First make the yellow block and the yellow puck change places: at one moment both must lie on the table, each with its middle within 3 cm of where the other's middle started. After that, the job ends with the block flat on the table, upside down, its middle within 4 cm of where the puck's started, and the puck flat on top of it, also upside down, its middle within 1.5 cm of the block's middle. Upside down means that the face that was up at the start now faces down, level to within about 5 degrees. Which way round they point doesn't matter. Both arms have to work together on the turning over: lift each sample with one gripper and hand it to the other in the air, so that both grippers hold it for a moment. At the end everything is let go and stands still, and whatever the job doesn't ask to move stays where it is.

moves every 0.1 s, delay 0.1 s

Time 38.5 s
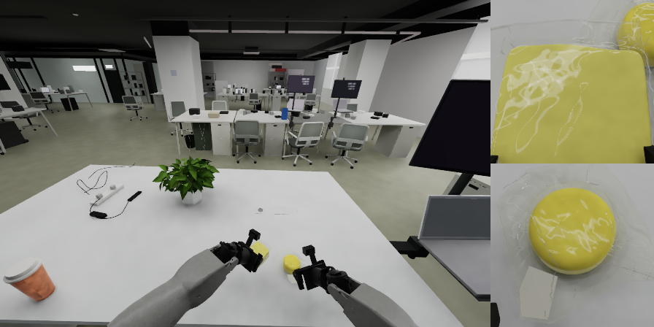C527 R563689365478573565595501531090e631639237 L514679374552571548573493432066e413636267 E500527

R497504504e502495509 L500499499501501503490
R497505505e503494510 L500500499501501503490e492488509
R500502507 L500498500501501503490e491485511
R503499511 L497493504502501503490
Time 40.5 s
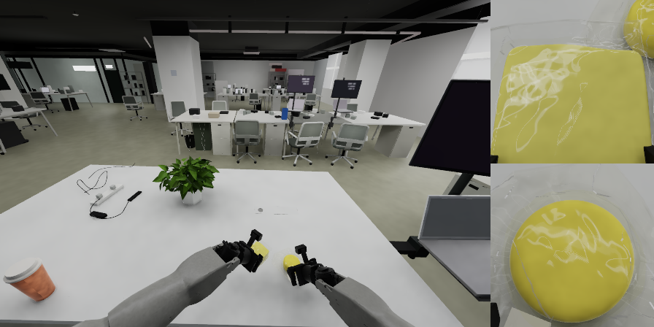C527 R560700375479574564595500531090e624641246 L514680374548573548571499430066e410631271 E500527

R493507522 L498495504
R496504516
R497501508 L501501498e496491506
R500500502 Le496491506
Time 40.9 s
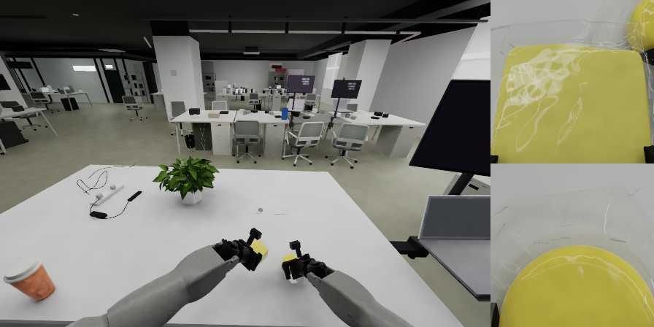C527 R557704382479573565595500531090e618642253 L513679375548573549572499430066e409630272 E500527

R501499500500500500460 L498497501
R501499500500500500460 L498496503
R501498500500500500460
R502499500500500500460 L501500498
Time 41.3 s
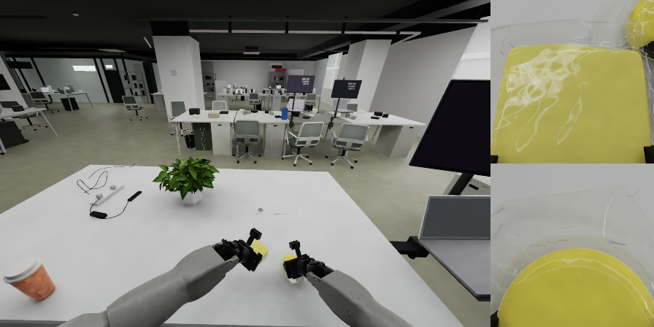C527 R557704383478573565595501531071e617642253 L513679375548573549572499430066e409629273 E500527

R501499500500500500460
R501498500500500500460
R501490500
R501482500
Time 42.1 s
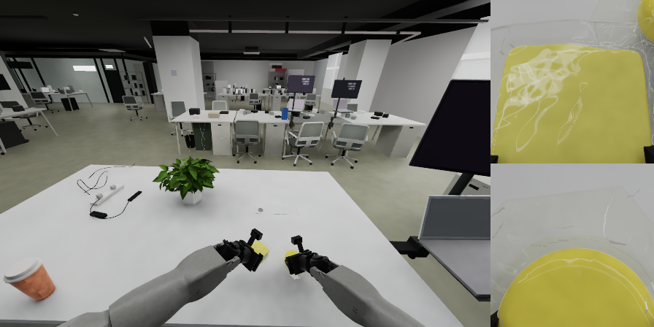C527 R559694382478573565595501532071e622640252 L515680375548573549572500431066e410629274 E500527

R532482498 L531502505
R537485496 L536501508
R540488496e529478493 L541503504
R540488497e529477494 L541506501
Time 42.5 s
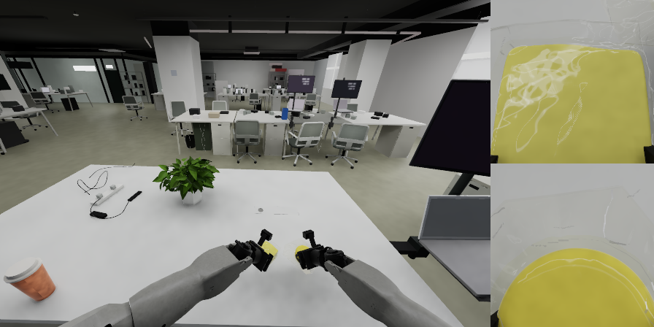C527 R571686382478573565595501531071e630635250 L526682376548573549572499431066e418630279 E500527

R541488498 L540506502
R524490500 L525502502
R523489500 L525501503e519496512
R526489498 L529504505e524496513
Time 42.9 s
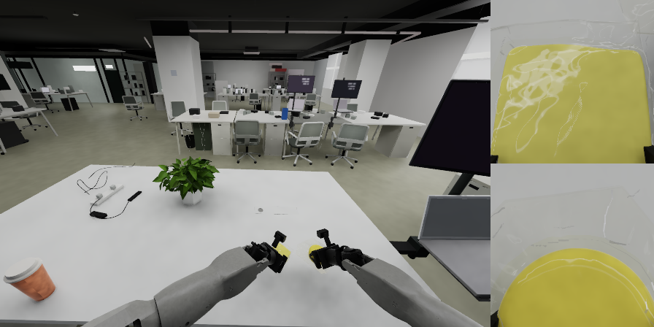C527 R584683381479573565595499531071e640628247 L539685376548573548571499430066e429633282 E500527

R533488497 L534505507
R534490499 L540507504
R525492500 L540514501
R514495499 L532518500
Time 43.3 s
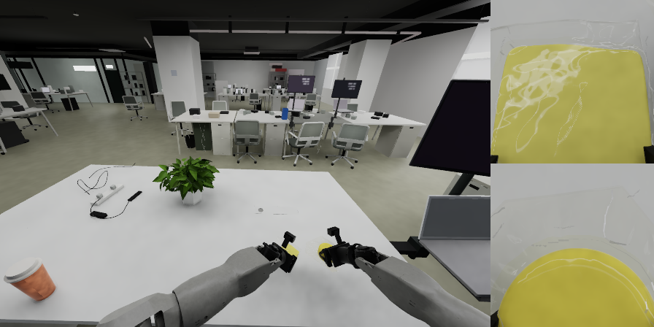C527 R594680380479573565595499531071e645623245 L551688379548573549572499431066e439633286 E500527

R505497498 L519524500
R502497499e505492501 L510531500
R500497500e505492502 L501526501
R502497500 L499520498
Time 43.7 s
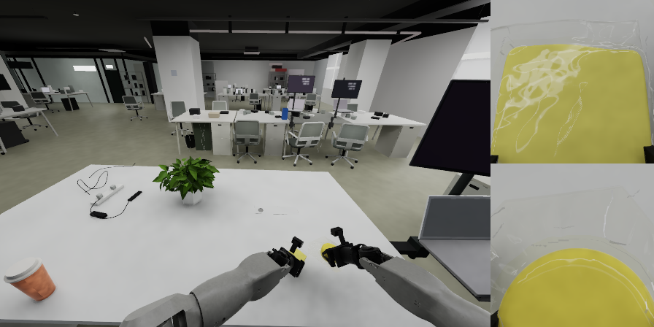C527 R596680379478573564595500532071e647621245 L558698379548573549572499430066e449634286 E500527

R502495502 L502514498
R501495502 L502508499
R500497501 L502502498
R500497501 L502499498500501500525
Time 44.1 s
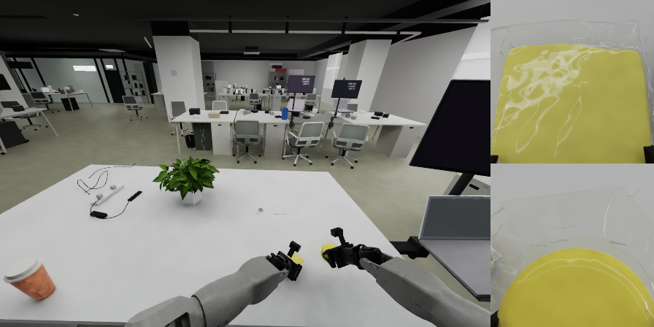C527 R596680379478573564595500532071e647620245 L557703380547573549572500431066e450635286 E500527

R500498500 L502499498500501500525
R500498500 L501499499500501500521
hold
hold
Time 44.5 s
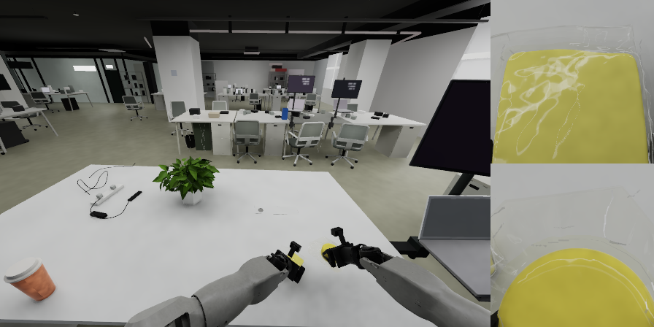C527 R596680380478573565595500531071e647620245 L557703379548573549572499430089e450635286 E500527

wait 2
L494495501
L487491502
R492499499 L482481494
R485499498500499500490 L476475488
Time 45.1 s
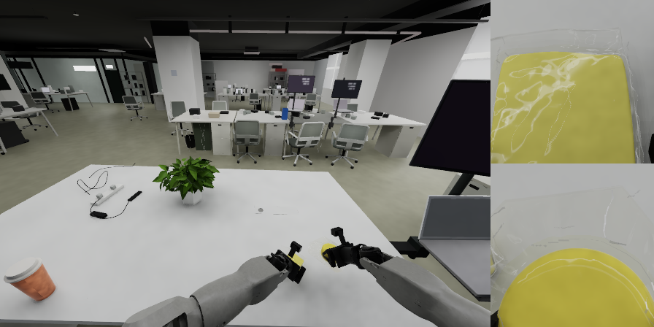C527 R597680380479573565595500531071e647621245 L557701378549573548571499429089e448635285 E500527

R483500498 L480476489
R473501497499496500490 L478481488498499499500
R465502495499495500490e493503508 L473482487497497498500
R459500496500495500490 L472478485497497497500
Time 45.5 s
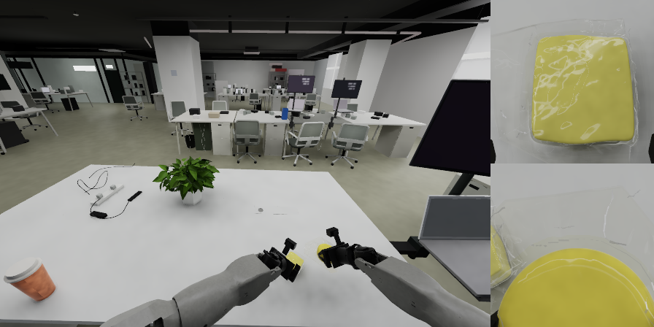C527 R590680379477574564594500534071e646622246 L549692374549573548571498430089e436634283 E500527

R473497499501497501490 L477488492498498499500
R473498498500497501490 L475493495496497498500
R469500496500496500490 L471490496495495496500
R464500497500496499490 L467487495494494494500
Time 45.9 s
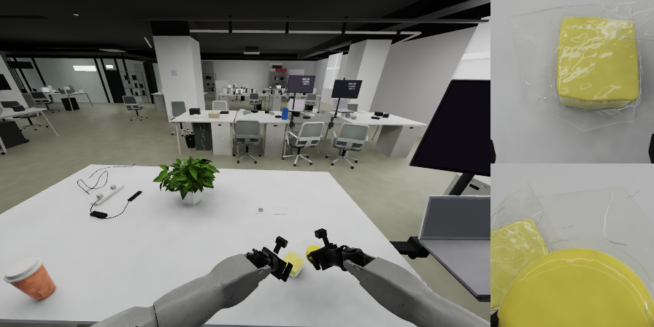C527 R578680378474573563593500538071e642624249 L540686371550572547574492433089e427634279 E500527

R467500496500496500490 L471494498496496497500
R468500496500496500490 L470496497496496497500
R468500497500496500490 L468491495495495495500e473491490
R463499497500496500490 L466487494494495494500e470489489
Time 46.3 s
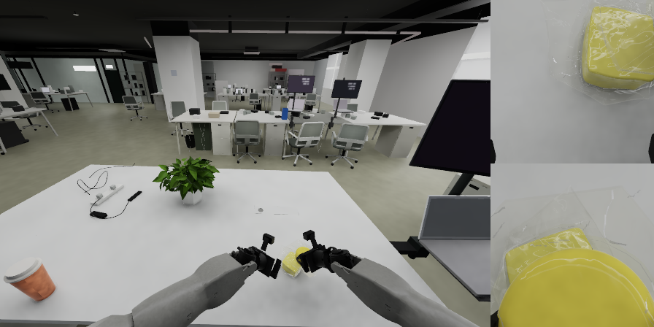C527 R565681376471573561590500543071e638627251 L529683369552572546577483439089e418634274 E500527

R470499497500497501490e492501510 L471492499496496497500
R469500496500496501490e492500510 L470491501497495497500
R469498498501496500490 L470490496495495495500
R465496500501496499490 L467489492494495494500
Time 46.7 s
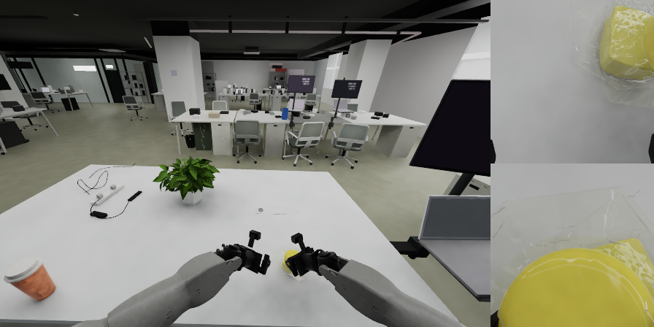C527 R553683374467574559588501547071e634629255 L518678369554571545579474445089e409631270 E500527

R471497499500497500490 L472494497496496497500
R468500496500496501490 L471493498496496497500e478486493
R466501495500496500490 L471490496494495495500e476485491
R462501495500496500490e485502514 L467486495494495494500
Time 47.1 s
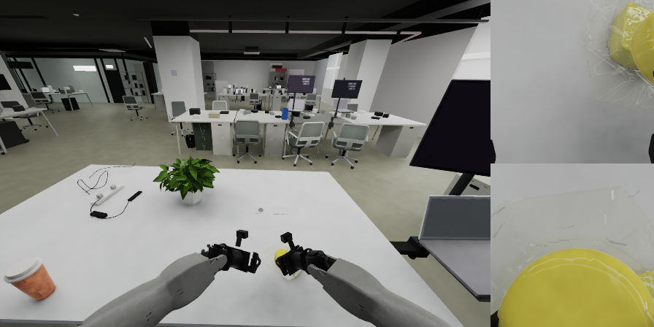C527 R542682373465573559586500551071e629632258 L508676367557570543580464452089e401628266 E500527

R470499497500497500490e490498513 L471488501497496496500
R471496499500496501490 L471491499497496497500
R470495501501497500490 L471492494495495495500
R463498499501496500490 L468489493494495493500
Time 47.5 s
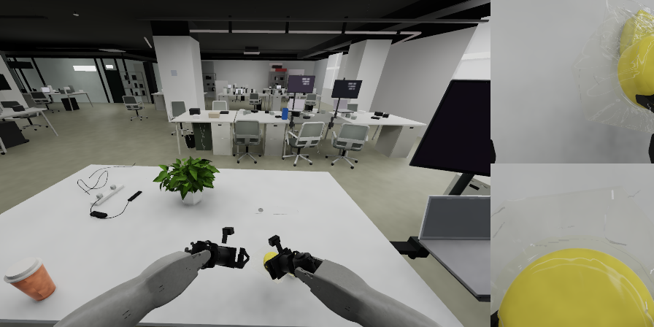C527 R530683372462573556583501555071e624633262 L496671367559569543580457459089e393624262 E500527

R468500496500496500490 L472492497496496496500
R467501494499496500490 L471492498496495497500
R467500496500496500490e485499514 L470490496495495495500e480481489
R464499497501496500490e483498516 L467488495494495494500e477479487
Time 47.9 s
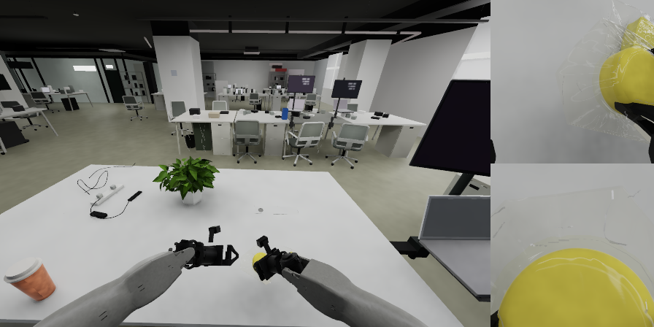C527 R517684370460574555581500559071e617635266 L486667365561567542579448468089e386620257 E500527

R472496499500497501490 L470491499497496498500
R470496499500497501490 L470488500497495497500
R466499498500496500490 L471488496495495495500
R462500496500496500490 L467489494494495494500
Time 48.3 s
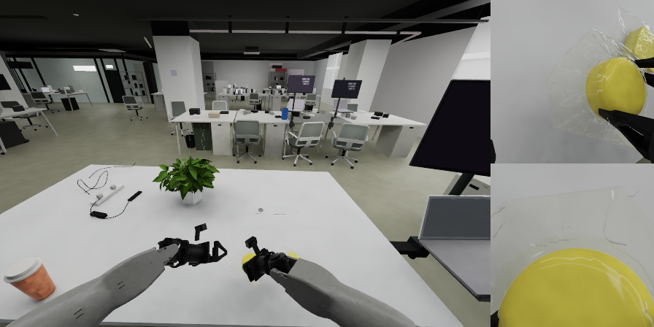C527 R506684370457573553578501562071e612635271 L475663364563565542577441476089e379614252 E500527

R469499495500496500490 L472493497496496497500
R469499495500496500490e485496514 L472492498496496497500
R468500497500496499490e483494516 L470489496495495495500
R464497500501496500490 L466488495494495494500
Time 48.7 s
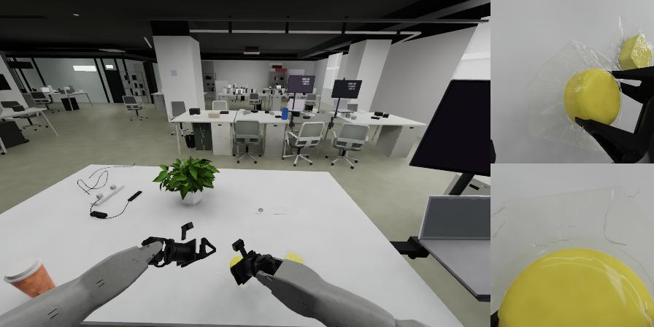C527 R493686367455574550574501567071e604636275 L465660363565563542574434484089e374609248 E500527

R470494500501497501490 L471492497496496497500
R469495497501497501490 L471492498496496497500
R466501494500496500490 L471489496495495495500e487478490
R462503495500495500490e474496513 L466488495494495494500e485475488
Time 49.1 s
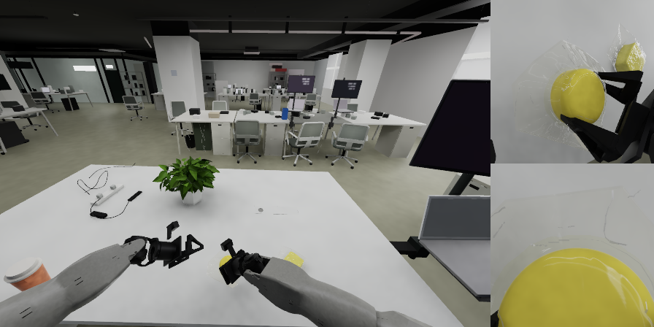C527 R482685367452573549572500570071e597636279 L454656362567561542570428493089e369603243 E500527

R469498496500496500490e481493513 L470491497496496497500
R471500499501497501490 L470488499496496497500
R471508500501497501490 L469486497495495495500
R471516498500497499490 L467487496495495494500
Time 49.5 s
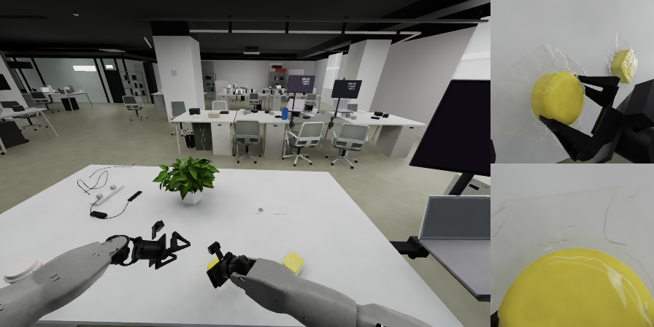C527 R471686365449573546568501573071e590635283 L443653361568560542566425501089e365597240 E500527

R478510494 L474493498497496498500
R485510496 L483495499498497499500
R493516498 L491494499498499498500
R499520501 L492495498498499498500
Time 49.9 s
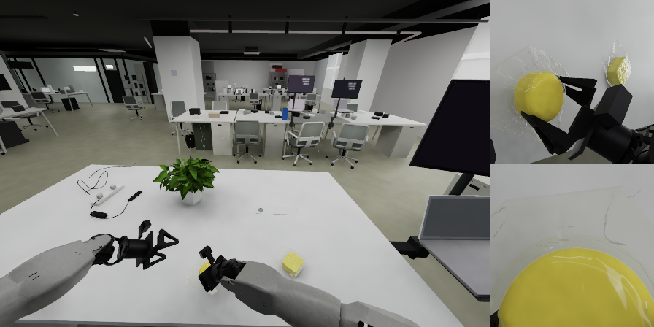C527 R462692365448573545566501575071e582636284 L433650360569559543561422509089e362591237 E500527

R498518498 L492495499
R495514495 L492495500499499499500
R494509495 L494495500
R495507497 L497496500
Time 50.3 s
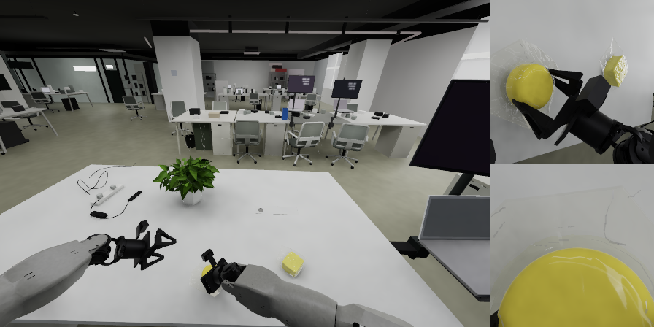C527 R463699366450573546567500574071e580636283 L432649360569558543560421510089e361590236 E500527

R497507498 L498497500
R499508498 L499497500
R498508497 L499497500
R498507497 L499497500
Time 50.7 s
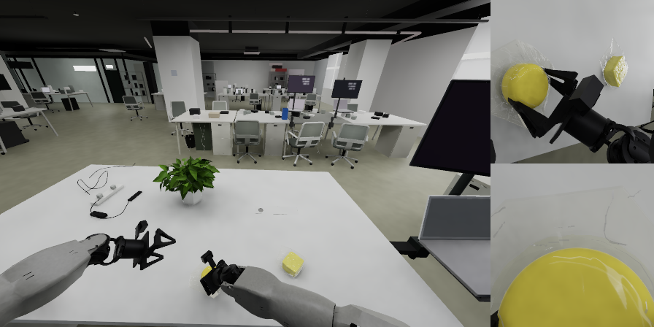C527 R463701366449573546567500574071e579637283 L431649360569558542560421511089e361590236 E500527

R497504497500498500520 L499497500
R497501497500499500520 L499498500
R498500498500499500518
R498500498
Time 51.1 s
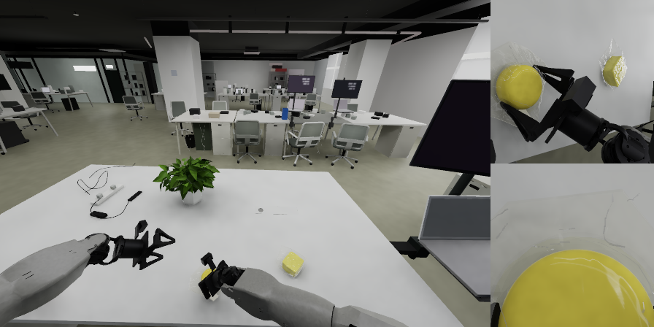C527 R462703365449573545566500575088e578637283 L431648360570558542560420511089e361590236 E500527

R498499499
hold
hold
hold
hold
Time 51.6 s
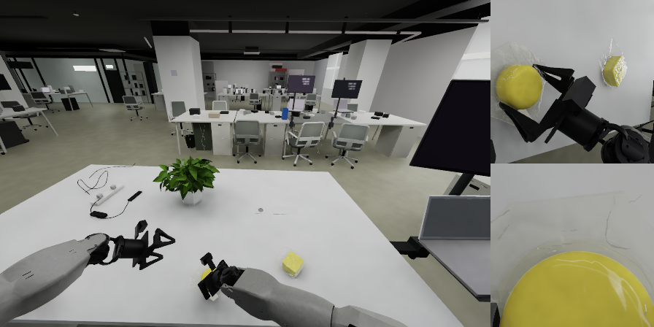C527 R462703365449573545566500575090e578637283 L431648360570558542560420511089e361590236 E500527

hold
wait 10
R500499500500500500460
R501499499500500500460
R500498500500500500460
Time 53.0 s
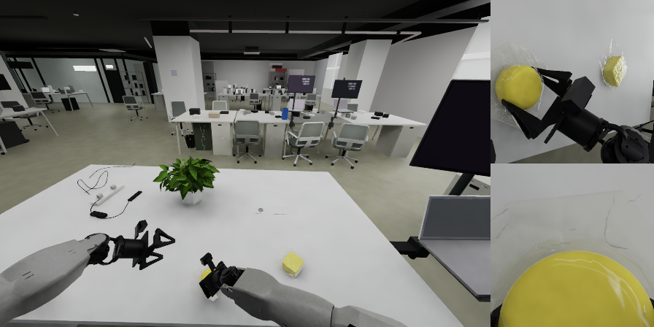C527 R462703365449573545566500575073e578637283 L431648360570558542560420511089e361590236 E500527

R501498500500501500460
R501498500500501500460
R500498500500500500460
R500491499 L503498500499499499500
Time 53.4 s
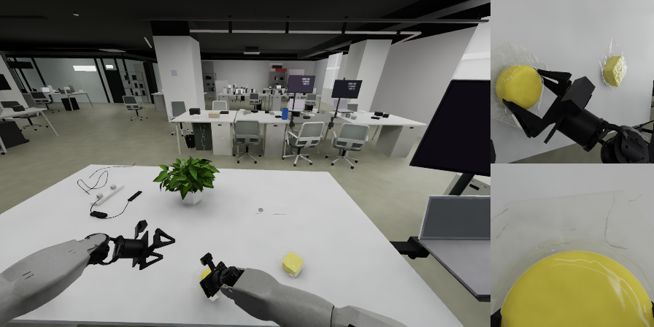C527 R462703365449573545566500575071e578637283 L431648360570558542560420511089e361590236 E500527

R500481501 L506498500499498498500
R502470501500501502490 L510499500498498498500
R507462505500502505490 L513500500498498497500
R510461507500502505490 L514499501498498497500
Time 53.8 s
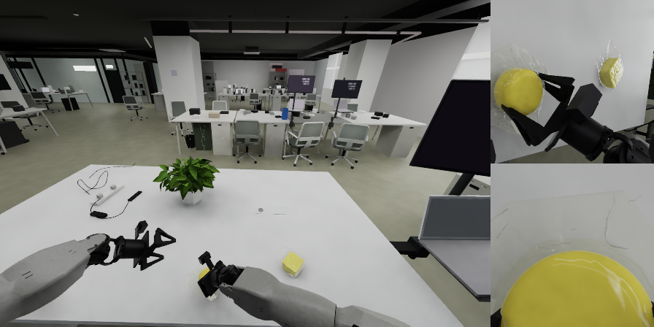C527 R461696363447572544565502576071e581637283 L432648360570557543557419514089e362590236 E500527

R517471507498502510490 L522499500496496496500
R521476508497503516490 L528499500495495494500
R528483511496505517490 L537502498493493491500e585634472
R531494507495505516490 L544510491489490488500e606637470
